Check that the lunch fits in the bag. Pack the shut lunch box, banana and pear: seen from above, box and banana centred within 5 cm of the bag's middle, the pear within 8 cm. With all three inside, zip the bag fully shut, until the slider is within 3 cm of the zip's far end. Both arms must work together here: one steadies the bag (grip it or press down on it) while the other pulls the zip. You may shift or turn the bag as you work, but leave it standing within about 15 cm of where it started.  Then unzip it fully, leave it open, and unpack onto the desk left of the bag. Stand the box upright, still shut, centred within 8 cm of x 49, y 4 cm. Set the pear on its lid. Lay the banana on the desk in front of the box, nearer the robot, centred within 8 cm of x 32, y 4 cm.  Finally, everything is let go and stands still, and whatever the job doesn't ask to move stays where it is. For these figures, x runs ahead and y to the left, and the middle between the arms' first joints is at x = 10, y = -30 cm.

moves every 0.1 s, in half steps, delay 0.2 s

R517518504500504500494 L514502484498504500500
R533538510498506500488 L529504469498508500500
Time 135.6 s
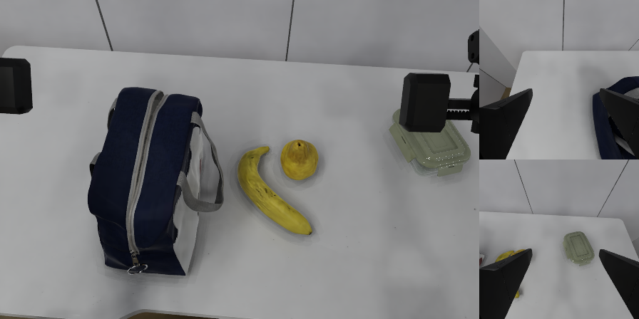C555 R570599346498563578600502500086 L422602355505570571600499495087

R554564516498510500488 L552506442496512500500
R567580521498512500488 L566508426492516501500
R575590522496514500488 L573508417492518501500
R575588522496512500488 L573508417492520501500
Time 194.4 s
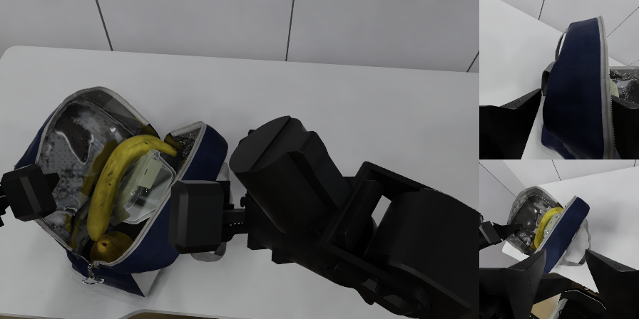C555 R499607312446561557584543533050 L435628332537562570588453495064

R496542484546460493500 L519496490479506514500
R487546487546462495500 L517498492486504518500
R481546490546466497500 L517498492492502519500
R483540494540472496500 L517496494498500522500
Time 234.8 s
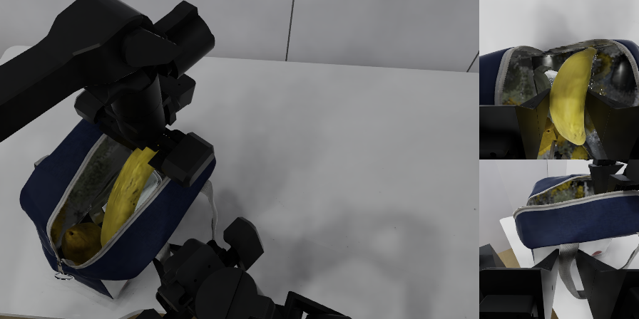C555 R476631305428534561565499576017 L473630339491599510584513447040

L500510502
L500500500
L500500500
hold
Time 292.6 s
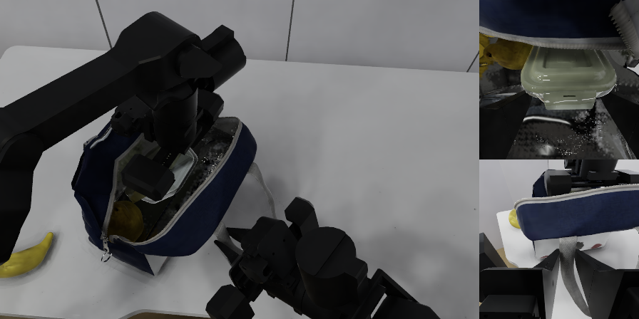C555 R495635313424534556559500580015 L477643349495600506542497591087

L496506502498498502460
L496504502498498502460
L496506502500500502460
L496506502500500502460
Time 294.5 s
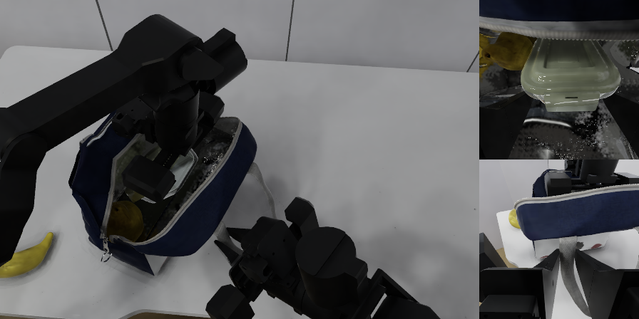C555 R495635313424534556559500580015 L477644349494600506542497591084

L523460491509502491490
L527452491511502489490
L525454491511502489490
L525452491511502489490
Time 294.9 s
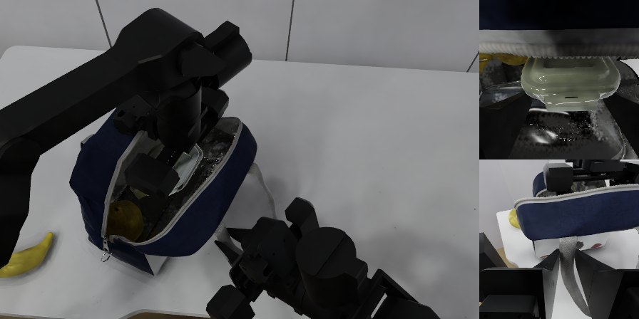C555 R495635313424534556559500580015 L480639348498600510543492590084

L525450489511502489490
L527444487515502486490
L529436485516502484490
L526436483516504482490
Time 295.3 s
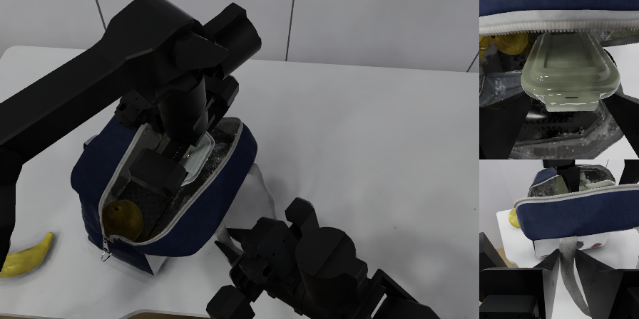C555 R495635313424534556559500580015 L485629346505598517543483589084

L525434485516506482490
L519438486518512484490
L515438488518518484490
L507440489520526484490
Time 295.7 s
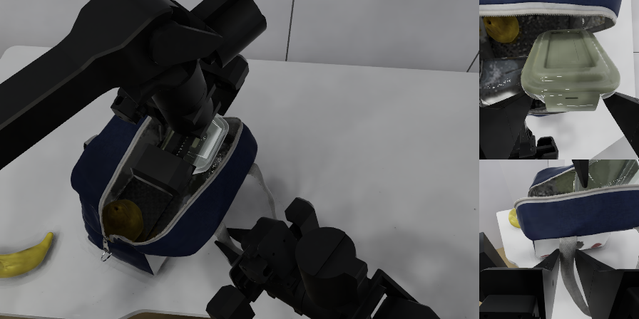C555 R495635313424534556559500580015 L490617343517595527543468584084

L501440490520528482490
L497444490523532485490
L493446493523532487490
L487450493527532493490
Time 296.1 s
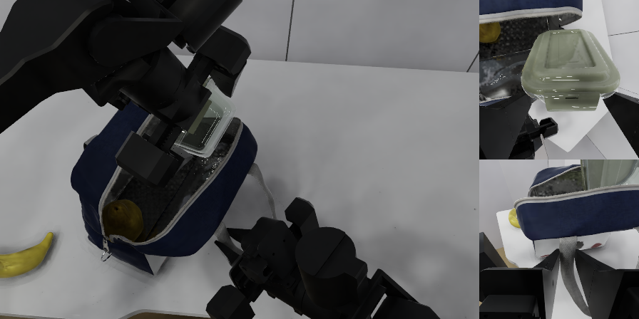C555 R495635313424534556559500580015 L493606341531589534551454573084

L481454496530532497490
L476460499533534504490
L472464501535534508490
L466466502540532512490
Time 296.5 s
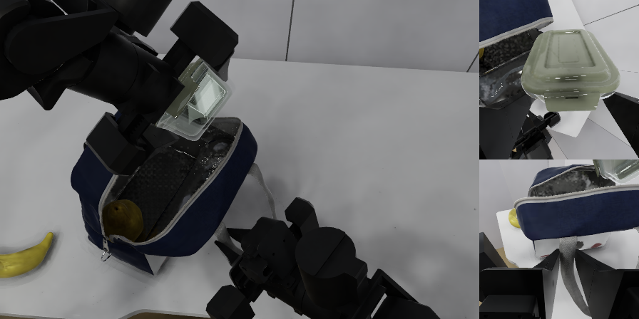C555 R495635313424534556559500580015 L491595339545580540564440548084

L464470502542532513490
L458474505540530516490
L451478507538528518490
L429490512535516522490
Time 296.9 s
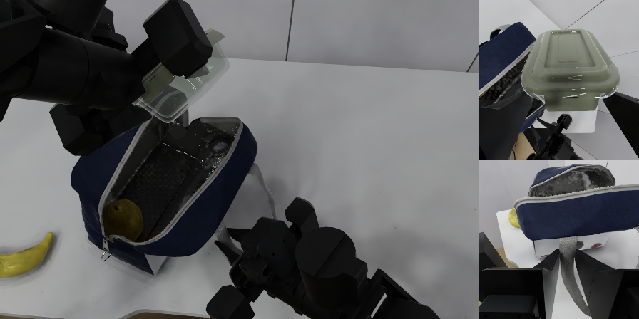C555 R495635313424534556559500580015 L485589339550572548576437516084

L411502516529508525490
L394512522523498528490
L386516525521494530490
L382520525522492532490
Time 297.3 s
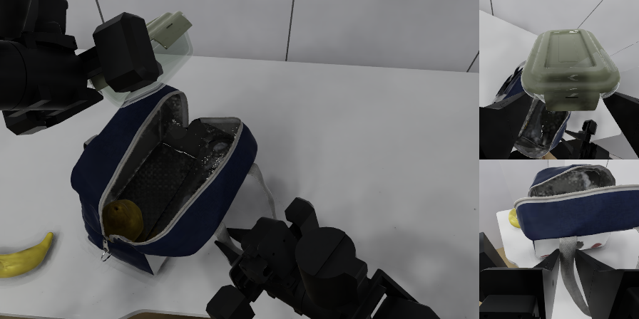C555 R495635313424534556559500580015 L473588340546568557584447496084

L382518525521492530490
L384518523521494530490
L384518523522494532490
L384520523522494532490
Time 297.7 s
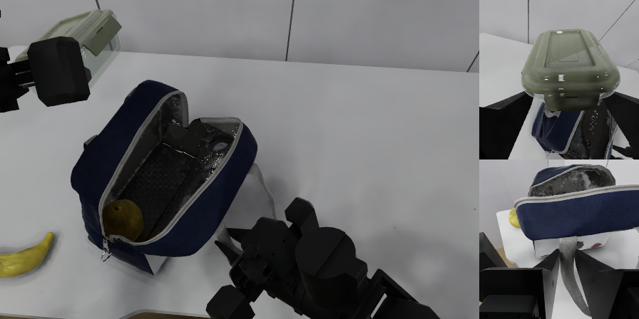C555 R495635313424534556559500580015 L447593346527567569595469493084

L386520523521492530490
L400532523519492524490
L418546523516494520490
L444576524509494513490
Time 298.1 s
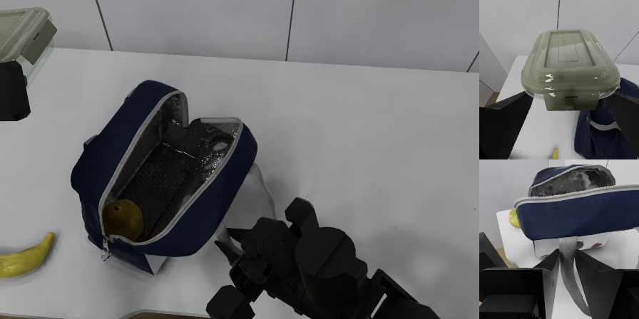C555 R495635313424534556559500580015 L424598350510561578599490495084

L466594524505494508490
L480606522502492502490
L481610524500492500490
L482608522502492500490
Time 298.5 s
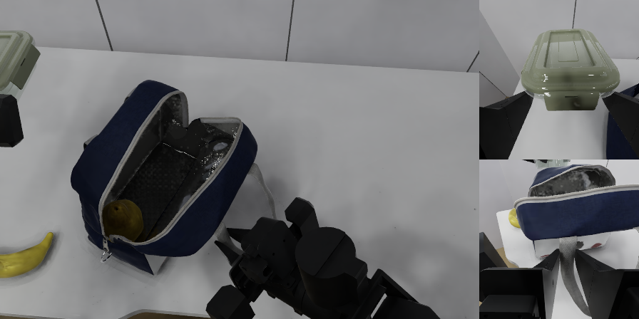C555 R495635313424534556559500580015 L414615355503558582600497498084

L484606520502494500490
L491596513
L493586509
L496578504
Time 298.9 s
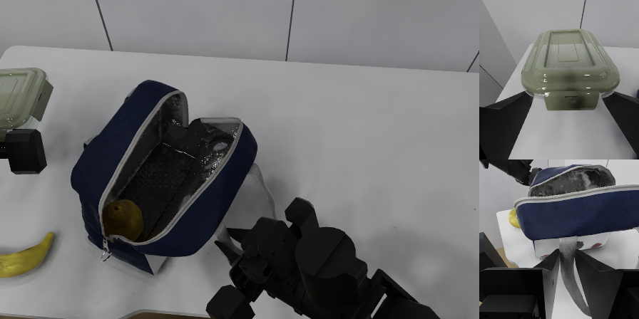C555 R495635313424534556559500580015 L410637359499558582600497503084

L498574502
L500562502
L500552500
L500534500
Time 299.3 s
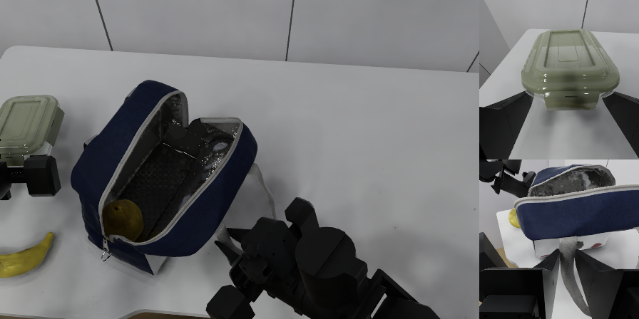C555 R495635313424534556559500580015 L410652359499558581600497503083

L498520502
L498508502
hold
hold
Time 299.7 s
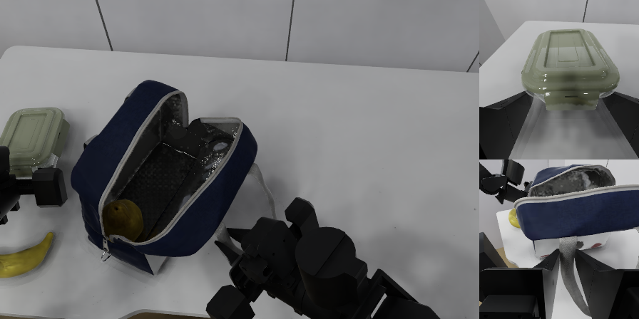C555 R495635313424534556559500580015 L410660359499558582600497504083

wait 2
L500500502
L502506502500498500490
L504508502
L502508500
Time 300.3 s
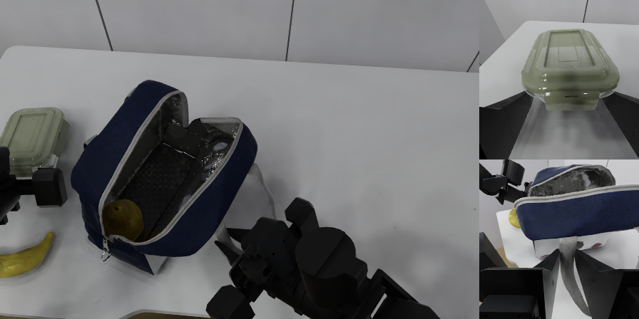C555 R495635313424534556559500580015 L410661359499557582600497503083

L500506502502500500490
L502510500
L502508500
L500506500
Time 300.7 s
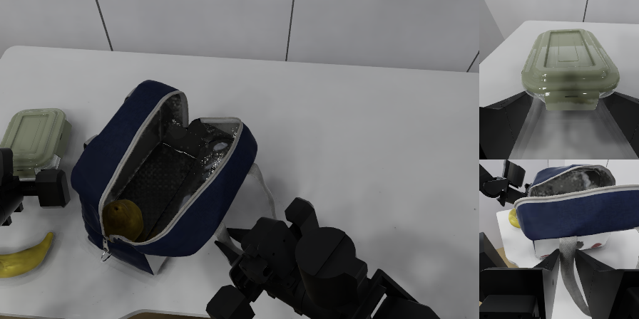C555 R495635313424534556559500580015 L410662359498557582600497504083

L500510498
L500512498
L500514498
L500516498
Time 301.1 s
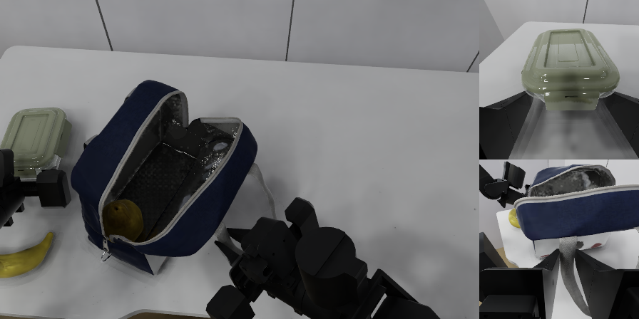C555 R495635313424534556559500580015 L410662360498555583600497504083

L500516496
L502516496
L500500500500500500490
hold
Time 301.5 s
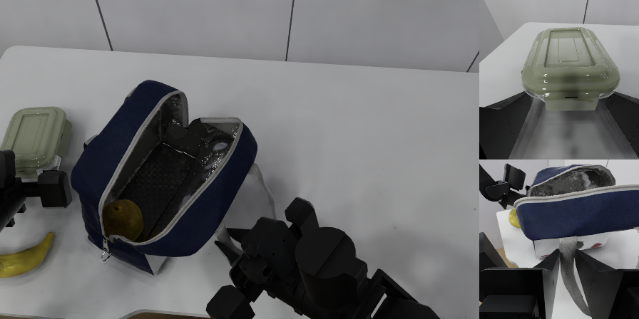C555 R495635313424534556559500580015 L410663360498554584600497504083

L500504498
L502506498
L502506498
L500506498500500500514
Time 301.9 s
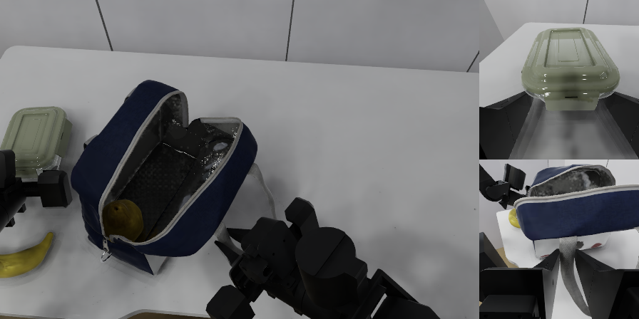C555 R495635313424534556559500580015 L410663360498554584600497504083

L500508498
L501508492
L501506488
L500502482
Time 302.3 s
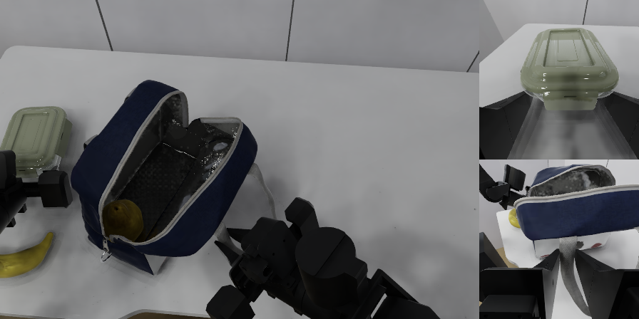C555 R495635313424534556559500580015 L410663361498553584600497504085

L501498476
L502488462
L501478452
L502440462496502500500
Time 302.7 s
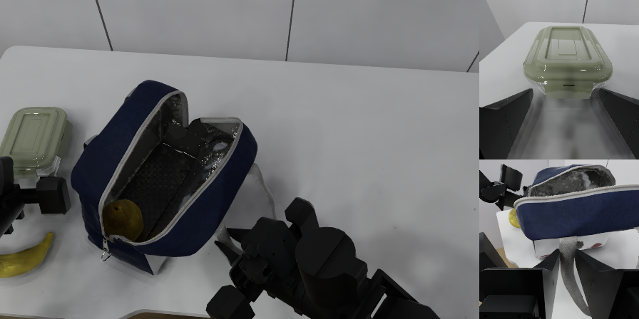C555 R495635313424534556559500580015 L410663358498554584600497504086

L505404475
L520392482493514513467
L532394482492526523467
L544400481488538534480
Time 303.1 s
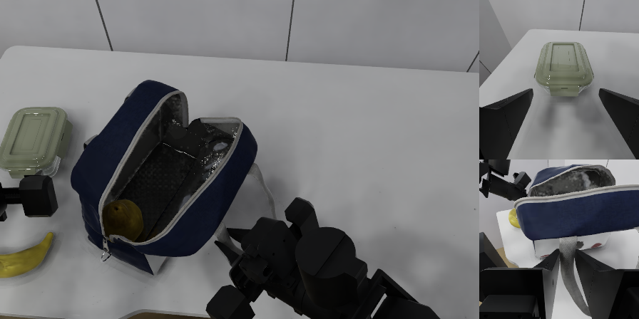C555 R495635313424534556559500580015 L411649350499555583600498502079

L552404480486544538500
L554404482486546538500
L552404482486544538500
L552406480486544538500
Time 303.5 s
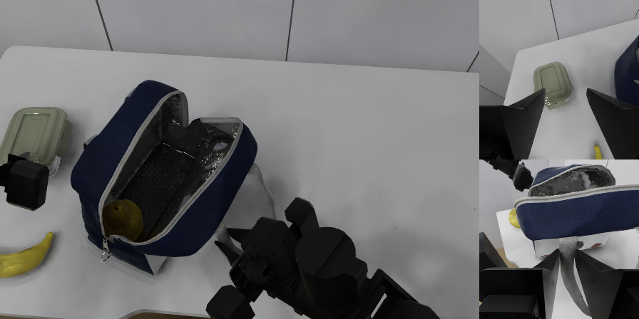C555 R495635313424534556559500580015 L420629346507562578595520475052

L552408480486544538500
L554426480488546538500
L556440480490548537500
L562470479492550533500
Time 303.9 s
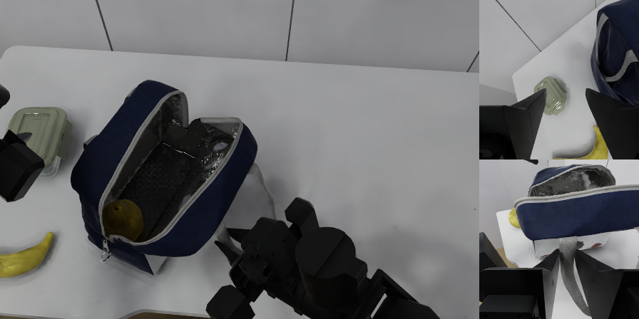C555 R495635313424534556559500580015 L431611341514571569575538445051

L564486477495552531500
L564500477497552528500
L564498477497552528500
L564502479497552530500
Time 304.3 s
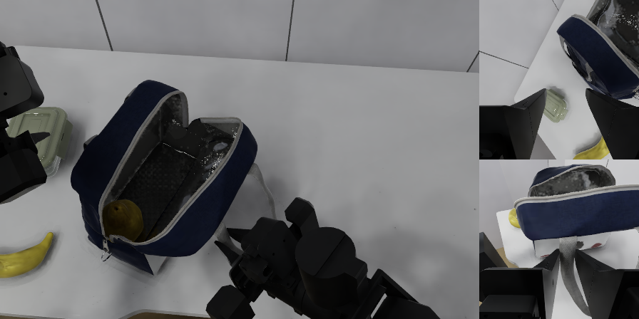C555 R495635313424534556559500580015 L443605336520578560541549423051

L564502477497552530500
L564502477495552529500
L564500477497552528500
L554500480497546525500
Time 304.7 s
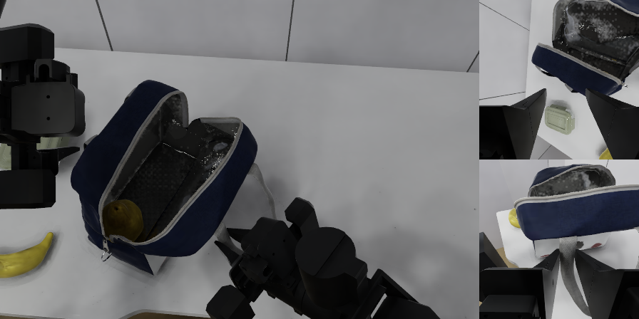C555 R495635313424534556559500580015 L455605330524583550500551414051

L544502483498538520500
L529502489498524514500
L519502492499516510500
L508500499499508506500
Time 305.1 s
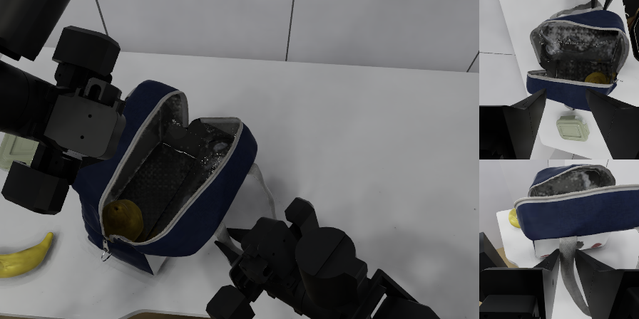C555 R495635313424534556559500580015 L463605327525587542470548418051

hold
hold
hold
hold
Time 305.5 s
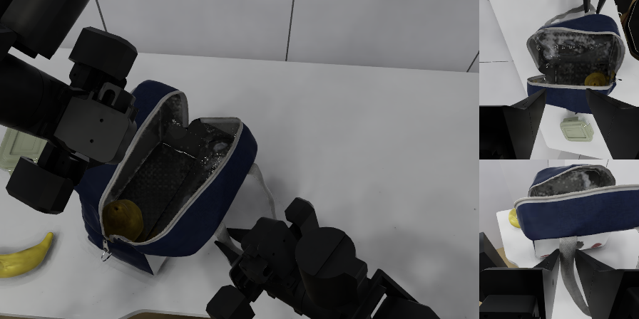C555 R495635313424534556559500580015 L465605326524589539461546420051

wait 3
L504510496496496504500
L509522493493494509500
L517538488486490518500
L521548486480486522500
L519556486479486525500
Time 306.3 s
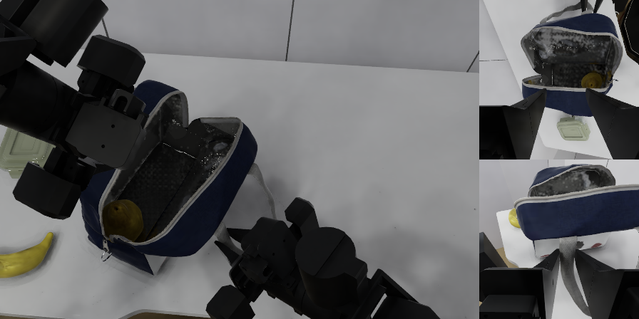C555 R495635313424534556559500580015 L466607325520590538461543418051

L515558490481488524500
L507560493482492520500
L502560498482496518500
L498550500485496514500
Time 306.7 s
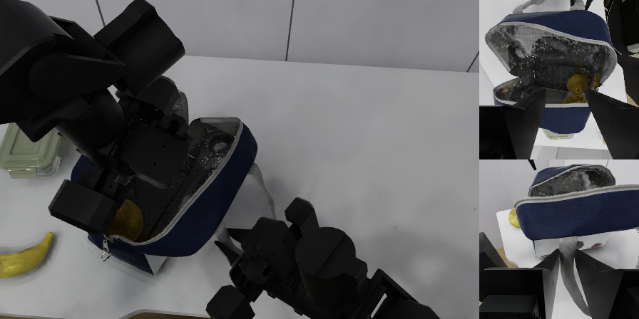C555 R495635313424534556559500580015 L470619322500597525463523410051

L500544498487498511500
L500530498491500507500
L500518498494500505500
L500506500
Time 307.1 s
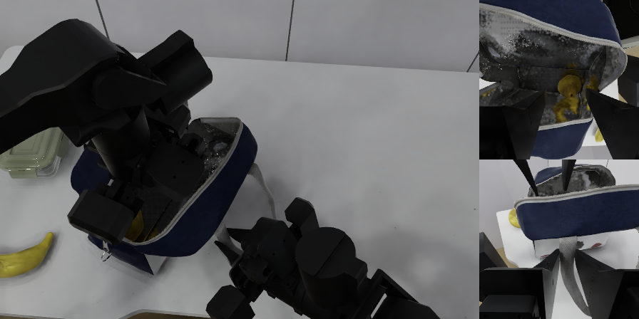C555 R495635313424534556559500580015 L470627321491598516463512408051

L498504500
hold
hold
hold
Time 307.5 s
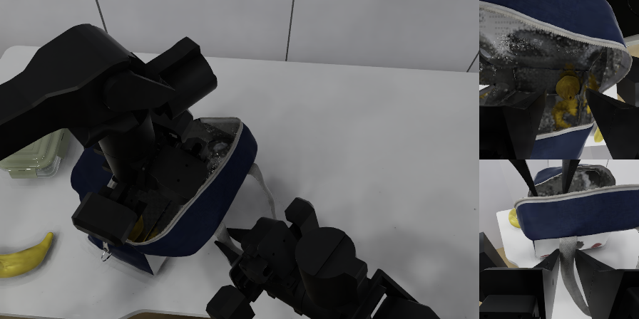C555 R495635313424534556559500580015 L470629321489598513463509407051

hold
L498512498494498501500
L498522498490498503500
L498538496485500508500
L498548496481500510500
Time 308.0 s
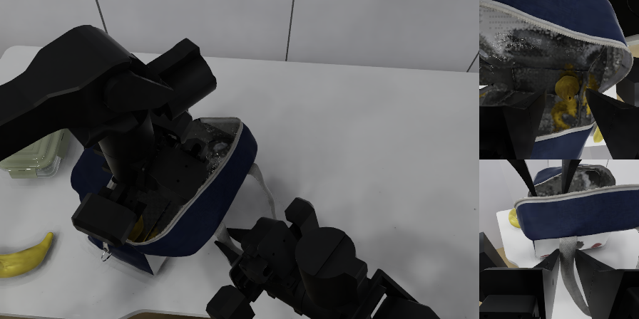C555 R495635313424534556559500580015 L469631321489599512464507407051

L490548497479498510500
L484544500481496508500
L471530507489492507500
L461520512494488505500
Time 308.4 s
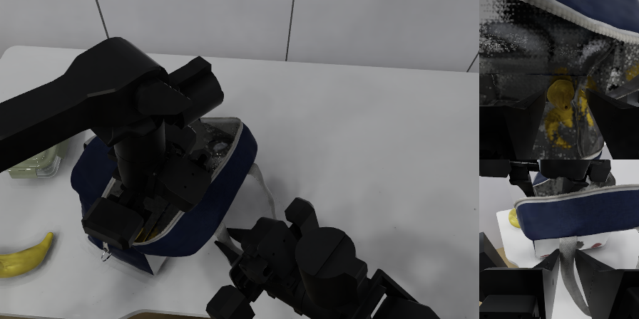C555 R495635313424534556559500580015 L468639320482598499465493407051

L456514517496484502500
L454512517496484502500
L465518512492488505500
L477522507491490507500
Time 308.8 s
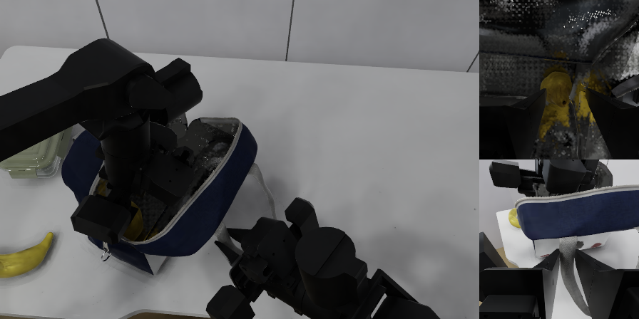C555 R495635313424534556559500580015 L461643323480598492474487404051

L486526500491492509500
L490528499491492509500
L492526499491492509500
L492522499493494507500
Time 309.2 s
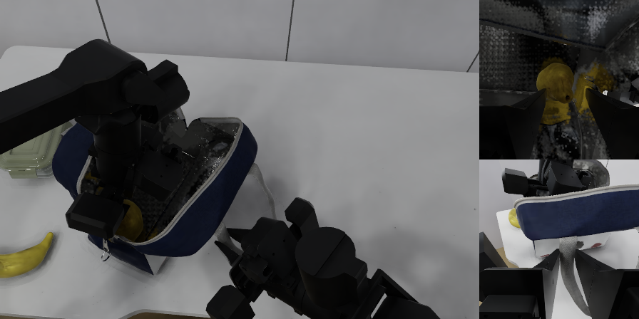C555 R495635313424534556559500580015 L457647324477596486481481404051

L494514501494496505500
L496510500
L498506500
L498504498
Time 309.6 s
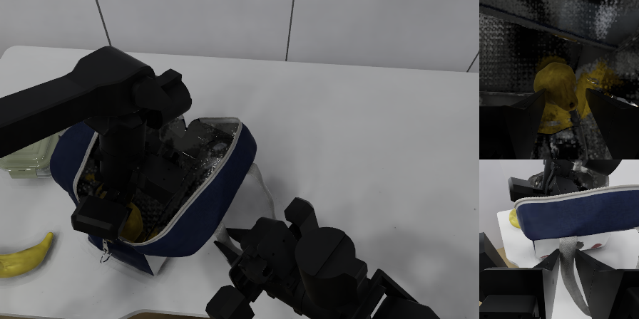C555 R495635313424534556559500581015 L456650324474595482485477404051

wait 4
L500502500500498500494
L500500498500498500494
L500500498498500500488
L500500500498500500488
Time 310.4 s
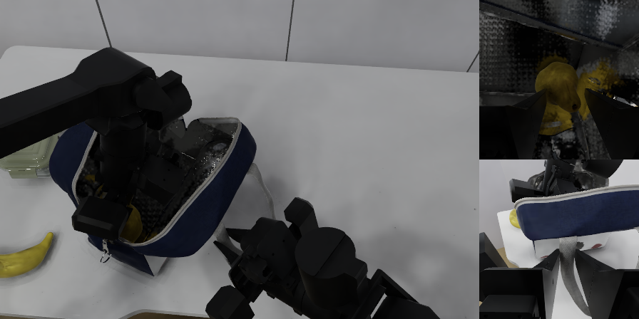C555 R495635313424534555559500581015 L455651324473594481485477404046

L500500500500500500488
L500500500500500500488
L500500498500500500488
L500500500500500500488
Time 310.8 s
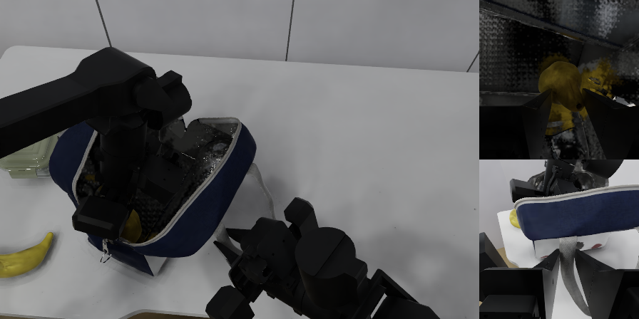C555 R495635313424534555559500581015 L455651324473594481486476404035

L500502498500500500488
L500502498500500500488
L500500498498500500494
L500500500498500500494
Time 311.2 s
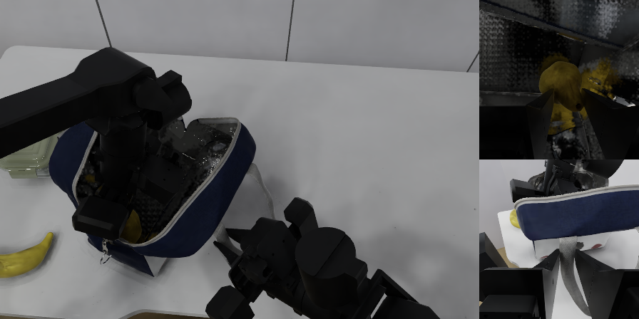C555 R495635313424534555559500581015 L455651324473595481486477404031

L500502500500500500494
L500502500500500500504
hold
hold
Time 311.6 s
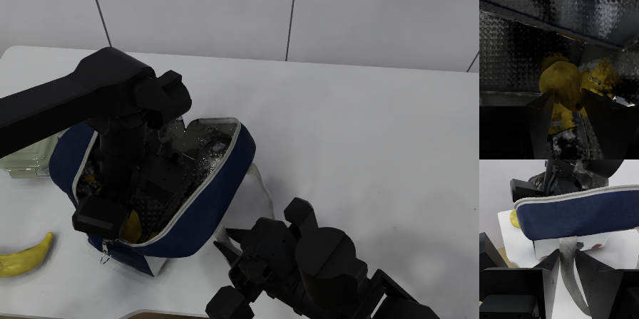C555 R495635313424534555559500581015 L455651324473595481486477404031

hold
L502492500502502500500
L504484500506506497500
L508472499509510493500
L510462501513512489500
L520464498511512491504
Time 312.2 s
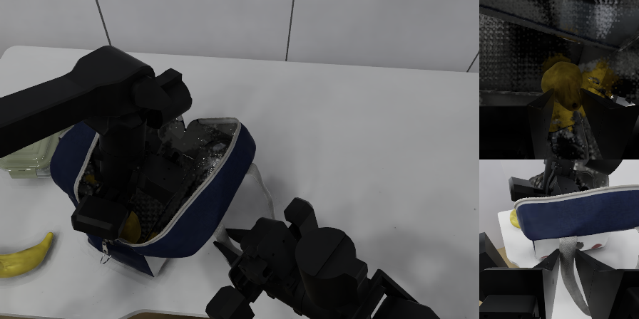C555 R495635313424534555559500581015 L456649324474595483484479404029

R498496502 L528470495509514491500
R498496502 L537478488507514493500
L545484485506514495504
L546482483506514497500
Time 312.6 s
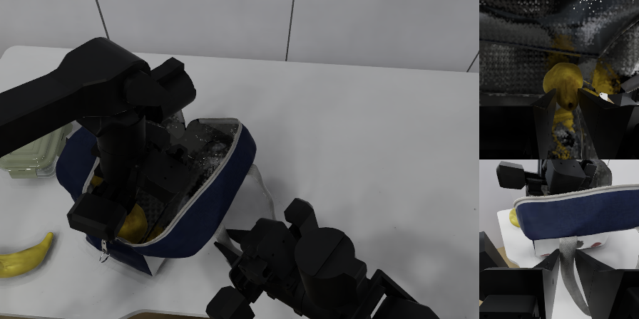C555 R495636313424534555559500581015 L460643323479597492474486404025

L541478485508514495500
L527464491511508493500
L517450494517504490504
L508448497517502490500
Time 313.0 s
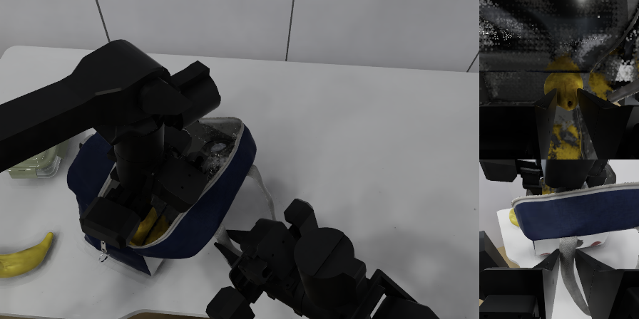C555 R495636313424535555559500581015 L467640320480598498465491407024

L504452500517500492500
L502468502511500495504
L500478502508500495500
L502488500
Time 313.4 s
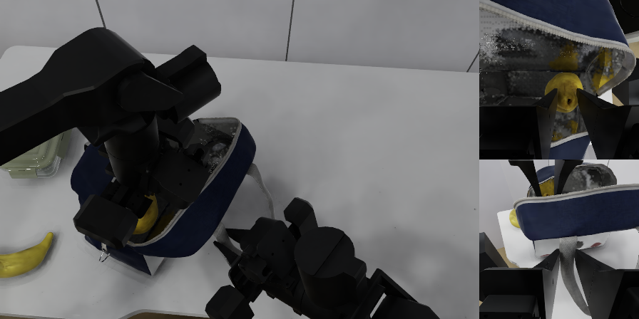C555 R495635313424534555559501581015 L469631320486599509463503407022

L502494500
hold
hold
hold
